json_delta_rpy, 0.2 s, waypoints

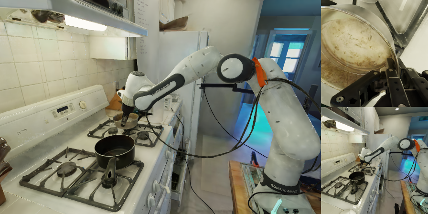R 783 -110 98, 35 -13 -93, -32 92 -24, 4. Camera 322 636 520, 28 -90 -33, -95 -31 4

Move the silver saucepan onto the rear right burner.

{"arm": {"position": {"x": 51.2, "y": -7.1, "z": -6.9}, "rotation": {"roll": 0.6, "pitch": -1.0, "yaw": 13.5}, "grip": 0.00}}
